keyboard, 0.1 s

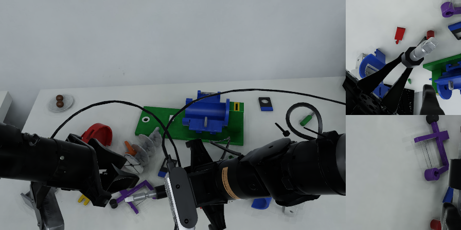R -11 459 264, -57 75 34, -21 -54 82, 11. L -102 401 261, 62 73 28, -51 11 85, 38. Camera 547, -4 72 69, 100 5 0

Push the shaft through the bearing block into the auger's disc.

R> a3 r1 w2 q1 j1 x11 L> d1 s1
